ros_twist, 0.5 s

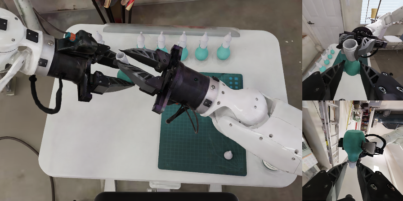R 399 79 307, 23 89 39, -97 25 -2, 21. L 396 77 245, 9 -83 -55, -99 -10 -1, 38. Camera 0 0 855, 49 4 -87, 3 -100 -2

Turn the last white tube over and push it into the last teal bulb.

right_twist: {linear: {x: -0.002, y: -0.010, z: -0.009}, angular: {x: 0.27, y: -0.07, z: 0.01}}
right_gripper: {position: 0.000}
left_twist: {linear: {x: -0.001, y: -0.001, z: 0.001}, angular: {x: 0.00, y: 0.00, z: 0.00}}
left_gripper: {position: 0.000}
